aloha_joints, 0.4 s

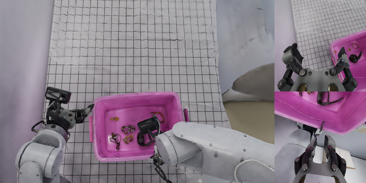R joints 29 -62 -31 -113 44 43 57, 275 -81 238, -19 4 -98, 44 -89 -12, 25. L joints 89 -85 -92 -126 78 -8 -65, 455 234 244, 79 -14 -60, -17 -99 0, 121. Camera 317 36 996, 24 -3 -97, 5 -100 4
[1.548, -1.486, -1.612, -2.203, 1.369, -0.133, -1.132, 1.00, 0.513, -1.078, -0.536, -1.981, 0.771, 0.750, 1.002, 0.21]

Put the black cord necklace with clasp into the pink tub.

[1.548, -1.486, -1.612, -2.203, 1.369, -0.133, -1.132, 1.00, 0.471, -1.070, -0.538, -1.990, 0.793, 0.795, 0.928, 0.21]
